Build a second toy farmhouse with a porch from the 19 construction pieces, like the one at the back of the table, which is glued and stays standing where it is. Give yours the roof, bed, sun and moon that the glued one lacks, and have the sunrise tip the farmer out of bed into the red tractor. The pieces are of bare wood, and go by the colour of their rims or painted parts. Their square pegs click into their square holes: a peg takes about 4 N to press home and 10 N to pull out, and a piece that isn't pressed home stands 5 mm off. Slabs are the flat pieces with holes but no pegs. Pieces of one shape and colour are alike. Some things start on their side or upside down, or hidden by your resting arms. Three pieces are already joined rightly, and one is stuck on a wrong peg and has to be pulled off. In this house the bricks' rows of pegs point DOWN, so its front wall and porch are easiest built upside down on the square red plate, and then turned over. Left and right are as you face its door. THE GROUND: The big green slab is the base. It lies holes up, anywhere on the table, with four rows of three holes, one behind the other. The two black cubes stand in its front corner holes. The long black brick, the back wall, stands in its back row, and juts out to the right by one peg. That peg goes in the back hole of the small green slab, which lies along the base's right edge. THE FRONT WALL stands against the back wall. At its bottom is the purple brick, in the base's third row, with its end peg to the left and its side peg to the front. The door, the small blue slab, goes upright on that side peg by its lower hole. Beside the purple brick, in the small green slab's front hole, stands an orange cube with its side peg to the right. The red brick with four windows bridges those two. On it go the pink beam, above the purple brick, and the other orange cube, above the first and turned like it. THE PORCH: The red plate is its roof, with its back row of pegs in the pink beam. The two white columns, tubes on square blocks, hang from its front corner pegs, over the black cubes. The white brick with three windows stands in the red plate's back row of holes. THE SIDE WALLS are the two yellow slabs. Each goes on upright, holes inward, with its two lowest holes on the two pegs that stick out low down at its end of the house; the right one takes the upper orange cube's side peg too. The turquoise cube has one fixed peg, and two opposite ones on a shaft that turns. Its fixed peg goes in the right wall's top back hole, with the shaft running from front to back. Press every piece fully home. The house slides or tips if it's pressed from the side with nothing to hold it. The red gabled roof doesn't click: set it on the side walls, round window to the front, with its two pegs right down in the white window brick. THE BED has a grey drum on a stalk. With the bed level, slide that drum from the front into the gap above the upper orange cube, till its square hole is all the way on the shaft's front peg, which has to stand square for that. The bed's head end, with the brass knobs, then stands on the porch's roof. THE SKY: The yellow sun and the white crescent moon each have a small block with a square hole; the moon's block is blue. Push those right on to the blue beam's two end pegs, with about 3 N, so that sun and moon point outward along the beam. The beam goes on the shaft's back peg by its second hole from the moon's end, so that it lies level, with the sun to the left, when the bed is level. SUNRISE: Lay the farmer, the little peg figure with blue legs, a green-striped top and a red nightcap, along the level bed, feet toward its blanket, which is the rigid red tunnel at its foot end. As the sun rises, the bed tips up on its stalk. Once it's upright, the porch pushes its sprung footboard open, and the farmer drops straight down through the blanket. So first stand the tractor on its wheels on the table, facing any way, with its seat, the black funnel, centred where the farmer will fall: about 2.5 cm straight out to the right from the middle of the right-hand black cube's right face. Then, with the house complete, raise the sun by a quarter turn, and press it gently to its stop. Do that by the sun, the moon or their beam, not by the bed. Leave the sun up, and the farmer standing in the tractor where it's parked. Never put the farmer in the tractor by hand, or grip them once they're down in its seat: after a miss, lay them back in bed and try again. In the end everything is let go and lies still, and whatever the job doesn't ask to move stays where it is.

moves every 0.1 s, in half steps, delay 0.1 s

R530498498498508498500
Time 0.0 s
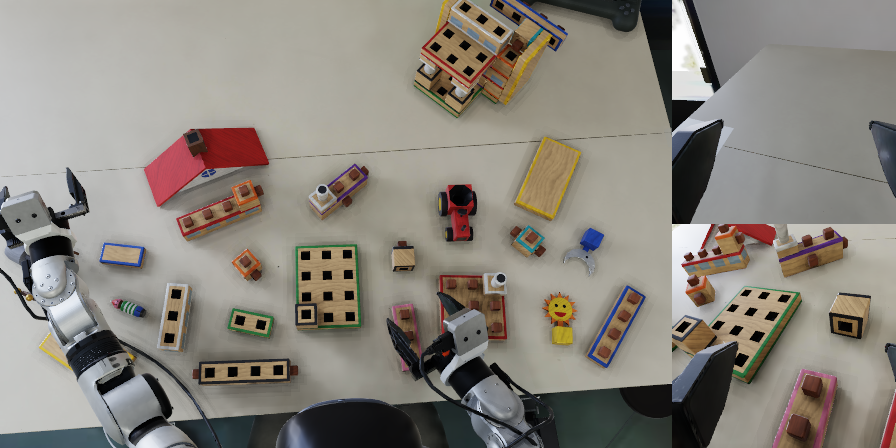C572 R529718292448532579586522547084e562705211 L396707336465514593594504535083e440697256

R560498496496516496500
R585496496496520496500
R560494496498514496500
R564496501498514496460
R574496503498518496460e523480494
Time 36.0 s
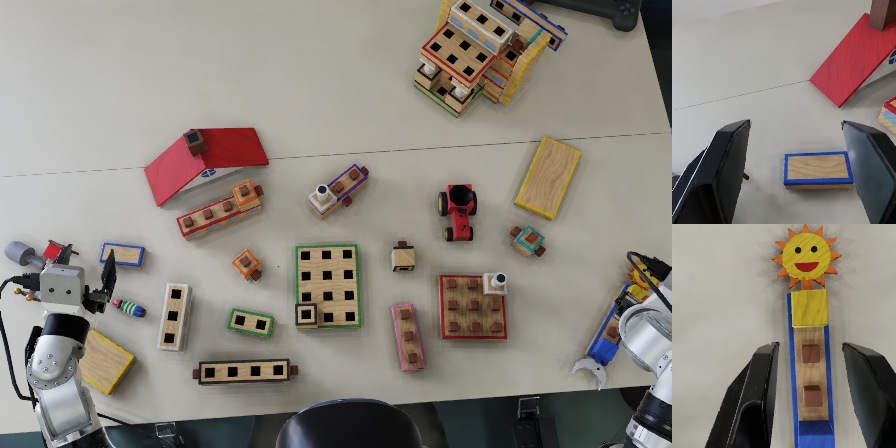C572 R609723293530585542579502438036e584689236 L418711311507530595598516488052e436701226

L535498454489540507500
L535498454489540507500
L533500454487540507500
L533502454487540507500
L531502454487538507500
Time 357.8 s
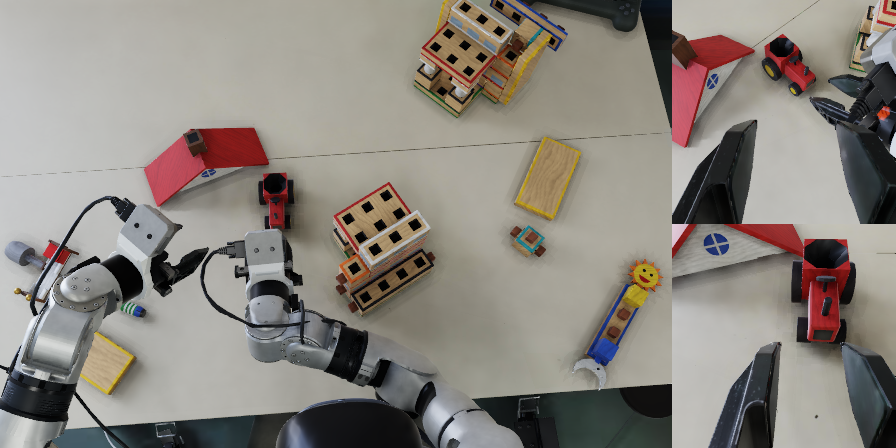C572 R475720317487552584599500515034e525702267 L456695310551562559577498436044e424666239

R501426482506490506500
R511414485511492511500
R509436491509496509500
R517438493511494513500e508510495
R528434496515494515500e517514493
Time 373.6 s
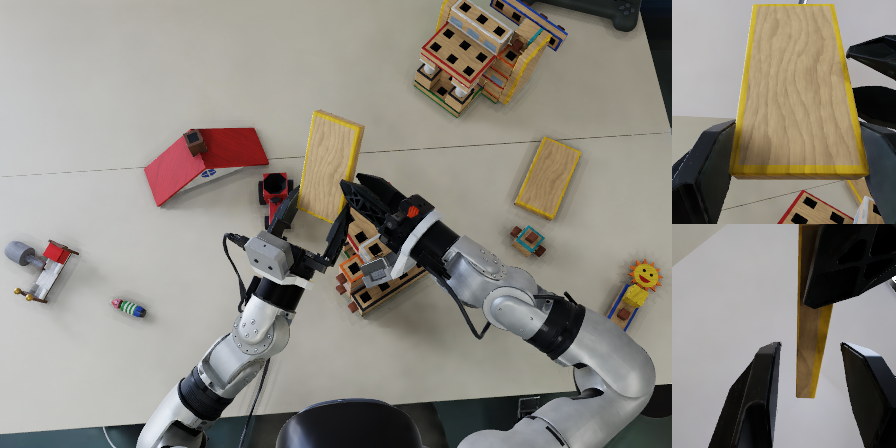C572 R506674322427508568445434449034e578676266 L499681320542474587584474452063e449709248

R487500511
R491498507
R490498505
R487498507
R490496505
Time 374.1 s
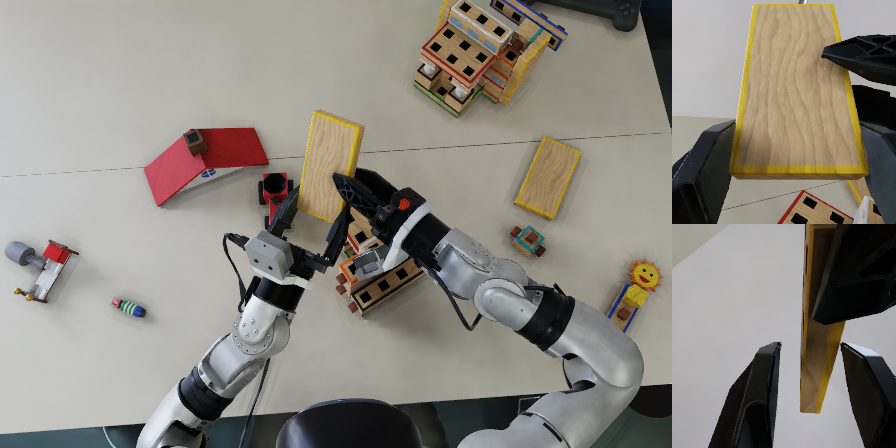C572 R504675324427509568445434450034e576677268 L499681320542474587584474452063e449709248

R494496502502498498472
R498496498502498498472
R498494498502498498485
R500496500502500500491
R500496500502500500491
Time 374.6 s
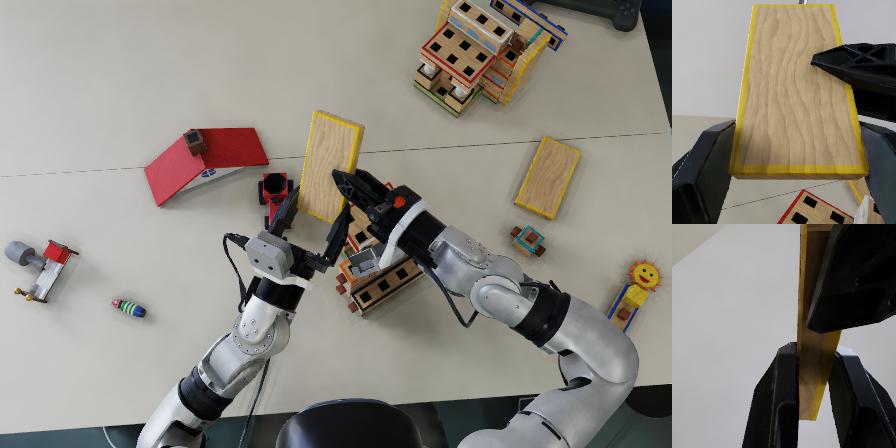C572 R503675325427508568445434449016e575677269 L499681320542475587584474452063e449709248

R500498500502500500491
hold
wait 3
L500500500500500500514
L500500500500500500514
L498500500500500500510
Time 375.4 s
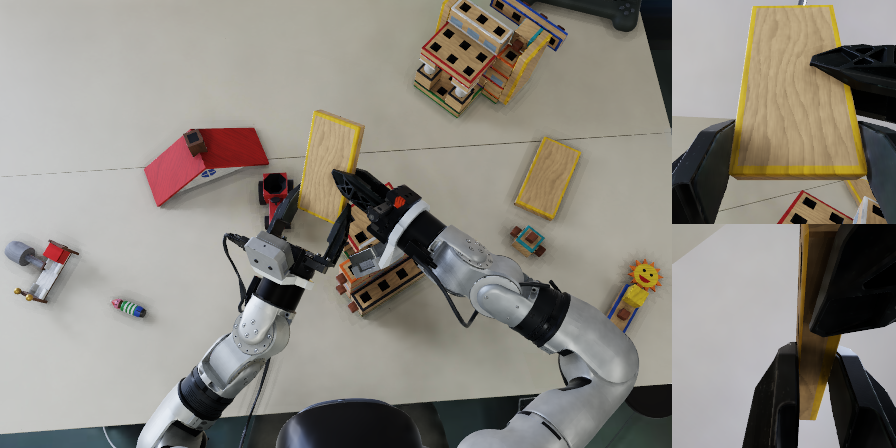C572 R503675325427508568445435448016e575677269 L499681320543474587583474451074e449709247

hold
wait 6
L491508483
L482514467
L477512454
L480506450
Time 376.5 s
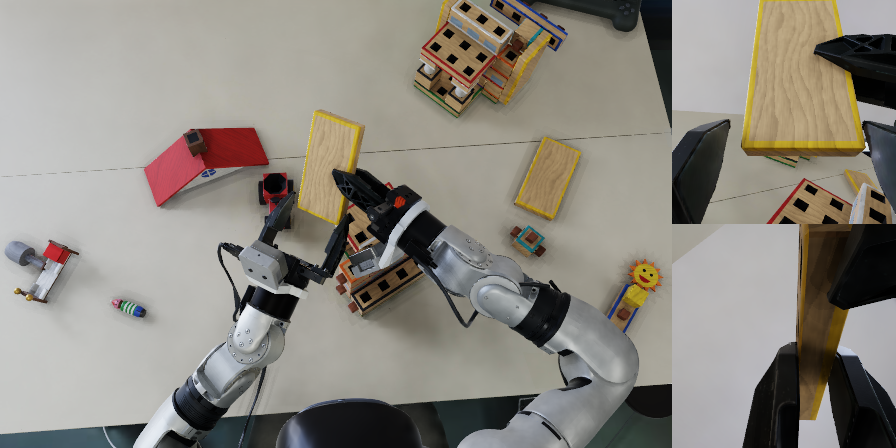C572 R503675325427508568445435448016e575677269 L496684315542476587584473452075e446708242

L461512457
L442518466
L447514480
L444512496
L433520511
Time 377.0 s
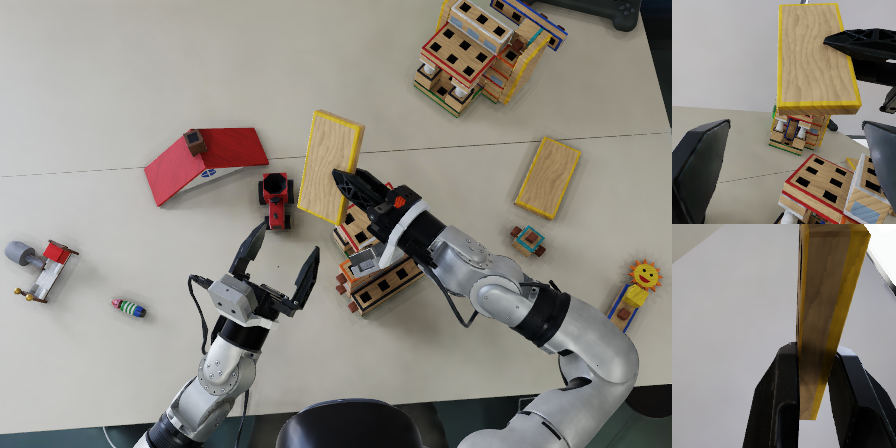C572 R503675325427508568445435448016e575677269 L487687308543474586583475451075e441706231

L435526513
R516492499491504509490 L432526519
R532486498482506521490 L426526523
R534480499482506523490 L432526521
R540476499480506527490 L455518513
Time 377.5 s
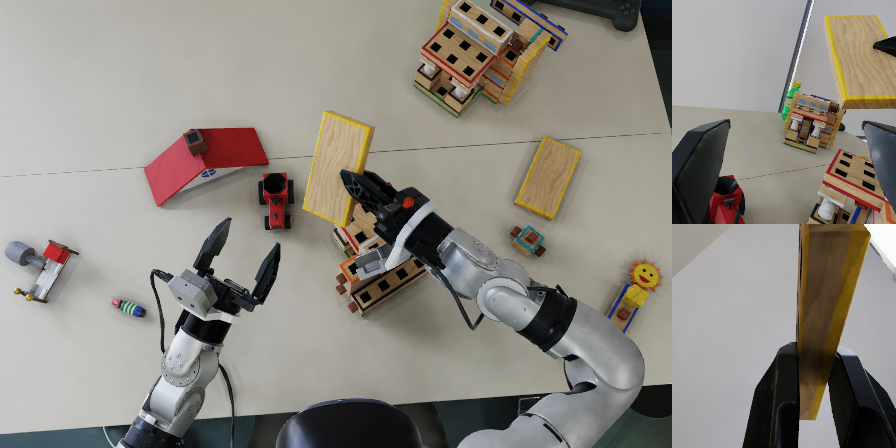C572 R507674325428508569449427455015e577677266 L473691312543473586583475450075e437703229

R546480499476508530490 L479512507
R556486498471510534490 L488508503
R556486498471510538490 L490508501
R556490498471508538490 L492506501
R556494498473508538490 L492506501
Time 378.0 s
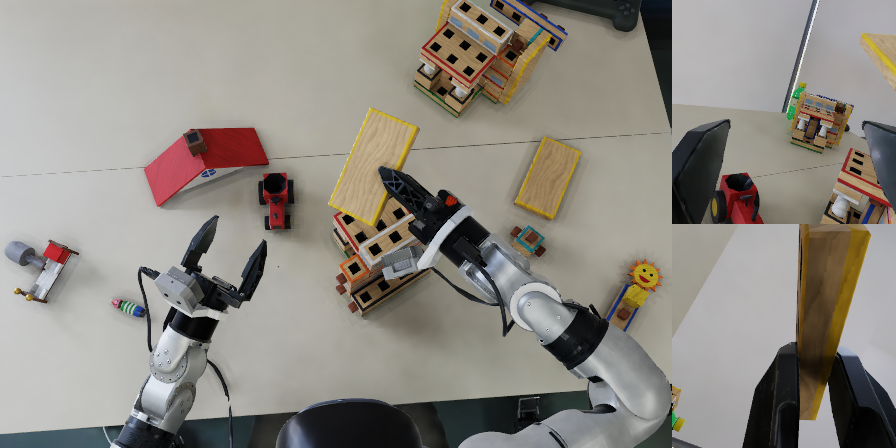C572 R519673324432507573466409477015e582675259 L471692312543473586583474451075e437703229

R554502498473508536490 L494506502
R554504498473508536490 L496504502
R554508498471508538490
R554512498471510538490
R550516498471510538490
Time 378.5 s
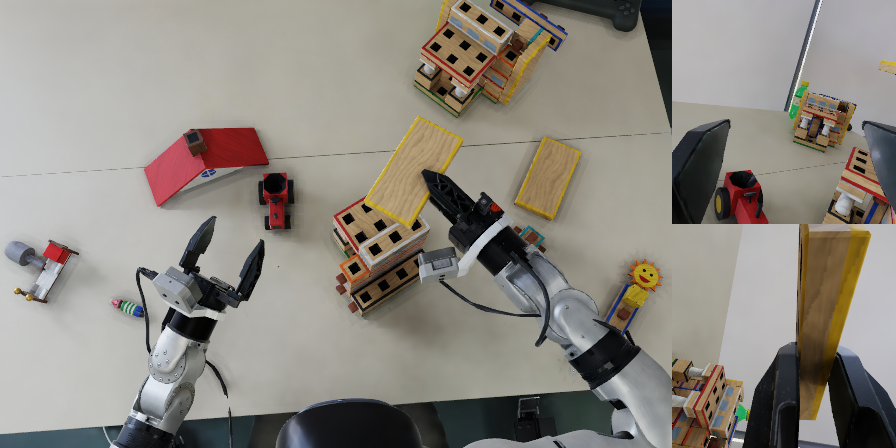C572 R531678323437506577491400501015e586673251 L470693312542474587583474451075e437703228

R550518498473510536490
R546522497473508536490
R546524497473508536490
R542526497473508536490
R542530497471508536490
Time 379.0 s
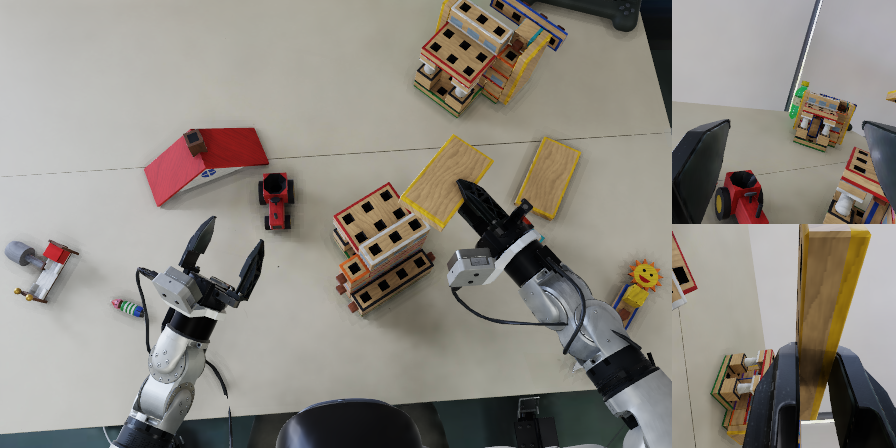C572 R541684323441508580515403521015e587672246 L470693312542474587583474451075e437703228

R538534497471508536490
R534538497471510536490
R529540494469510536490e500506494
R527544492469508536490e500508494
R523550490467508536490
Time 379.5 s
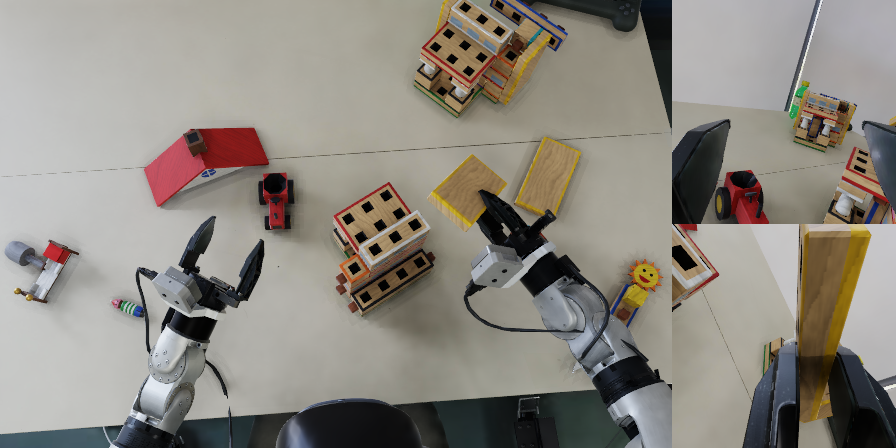C572 R548692322445510583542418538015e587675243 L470693312542474587583474452075e437703228

R521552491467508536490
R513550491467508536490
R509550489467508536490
R501550486465508536490
R499550488465508536490
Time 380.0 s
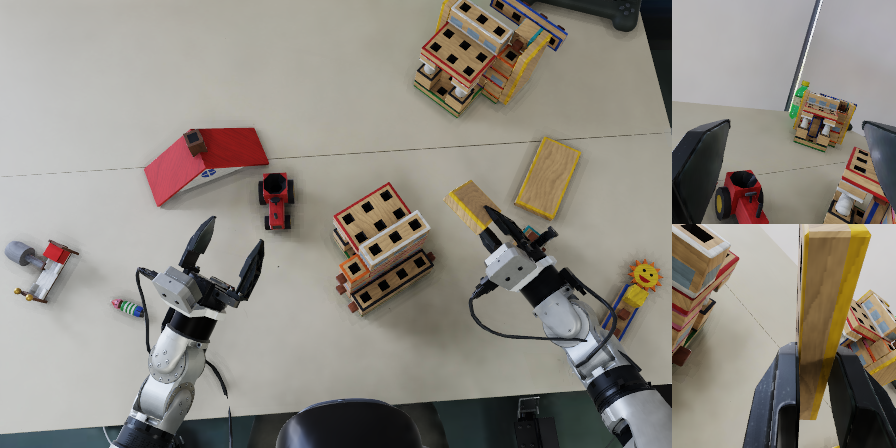C572 R551704320447516583566445552015e587679242 L470693312542474587583474452075e437703228

R491548487465510536490
R485548485467508534490
R477544482468508532490
R475538482472506530490
R477530484476504524490
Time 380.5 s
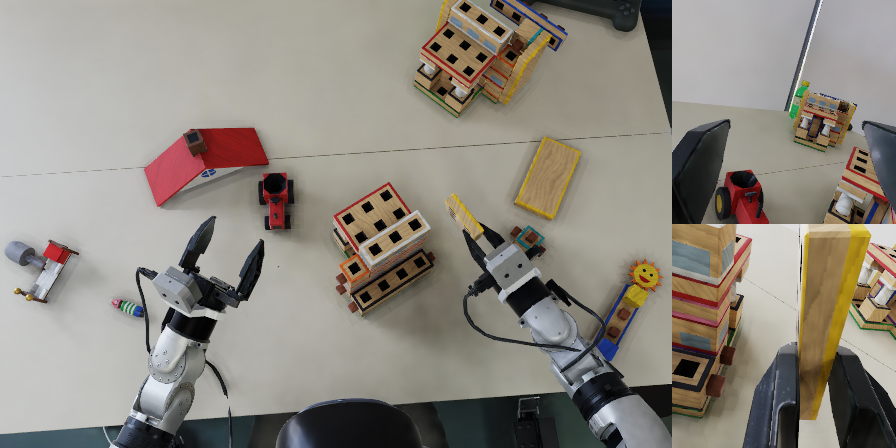C572 R548712318449522583578473556015e586683241 L470693312542474587583474452075e437703228

R481524487481504519490
R483518489485502515490
R481512491489502513490
R483512491489502511490
R482510493491502511490
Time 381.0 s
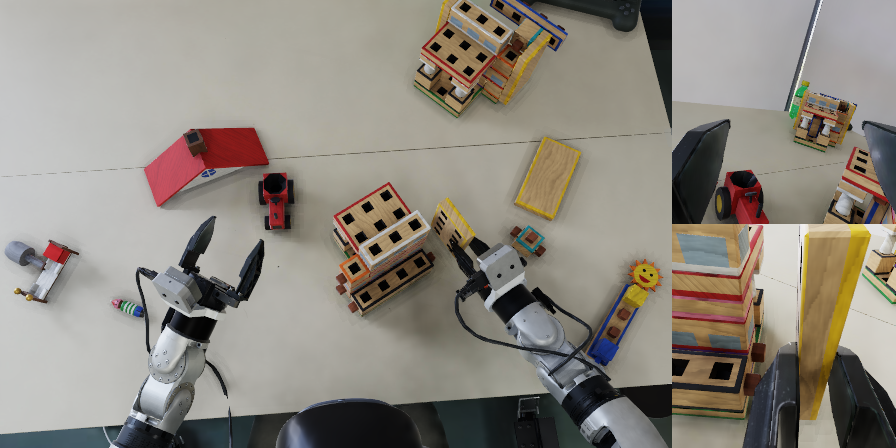C572 R544717316449526582583491555015e585686241 L470693312542474587583474452075e437703228

R482508493491500511490
R484506493493500510490
R490502495496500506490
R492500495
R494500496
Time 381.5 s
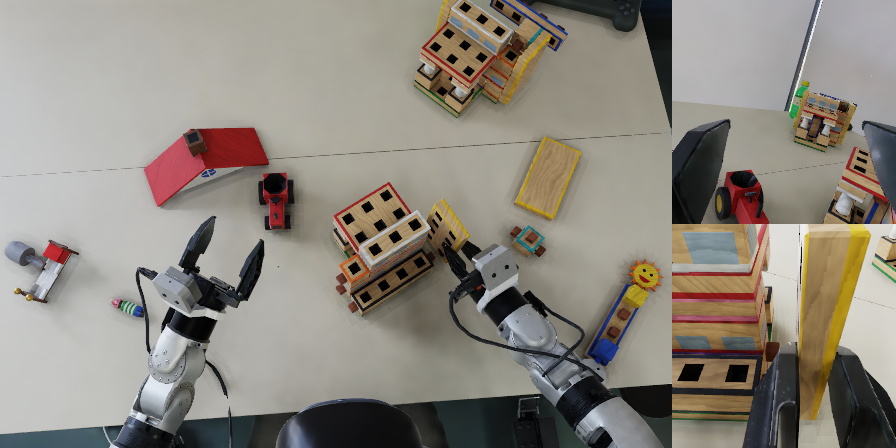C572 R543718315449527582584497554015e585687241 L470693312542474587583474452075e437703228

R494498496
R494498496
R496500498
hold
hold
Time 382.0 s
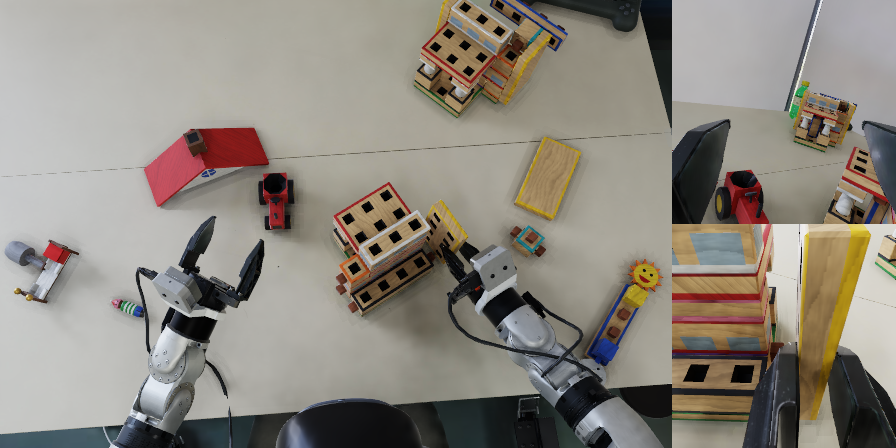C572 R542718315448527581584498554015e585687241 L470693312542474587583474452075e437703228

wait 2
R496498500498498500490
R492496501
R490496499
R492500497
R494502496
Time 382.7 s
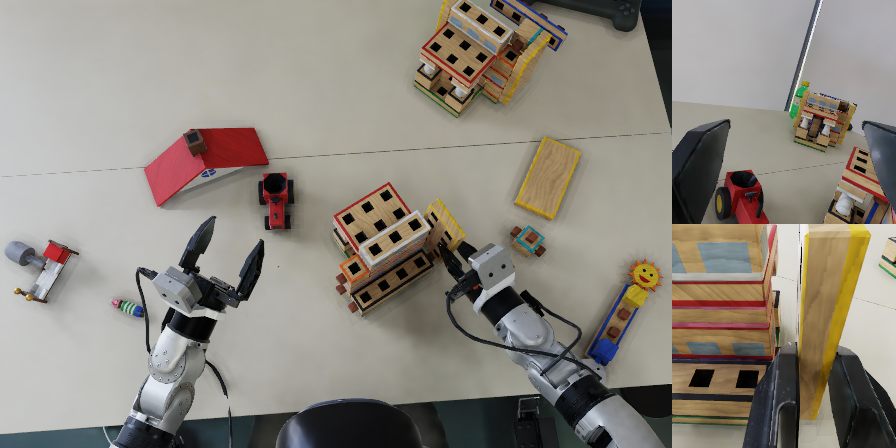C572 R541717315447527581583499555015e585687241 L470693312542474587583474452075e437703228

R494502496
R494502496
R496502496
R498502498
R498504498
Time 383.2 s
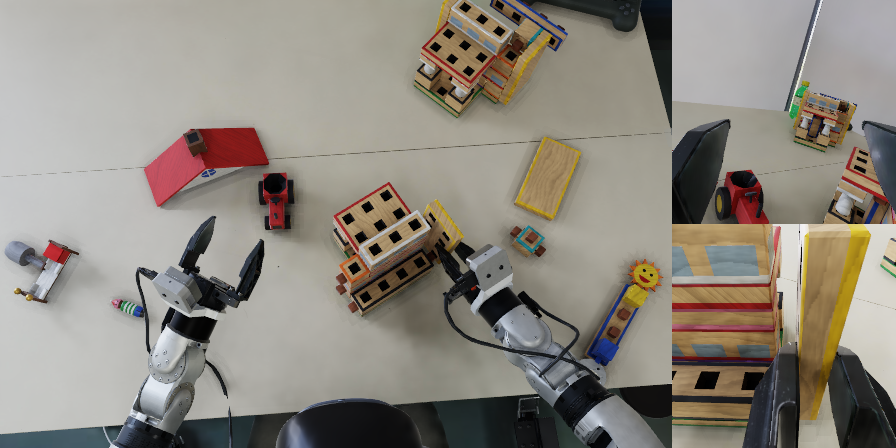C572 R540717315447526581584499555015e585686241 L470693312542474587583474452075e437703228

R500504498
hold
hold
R500504498498498496490
R500504500494498494490
R500504500496498494490
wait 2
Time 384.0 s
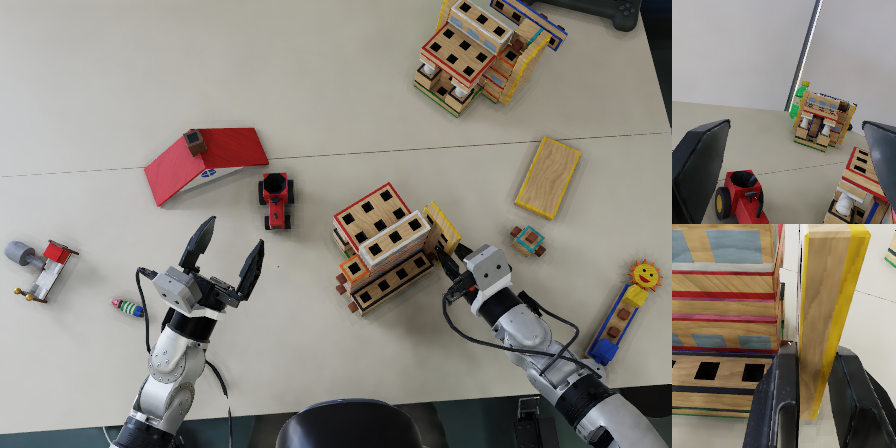C572 R540718314447530579583497556015e585686242 L470693312542474587583474452075e437703228

hold
R500496502
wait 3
R500496502500500504490
R500496504
R500496504
R502498504
hold
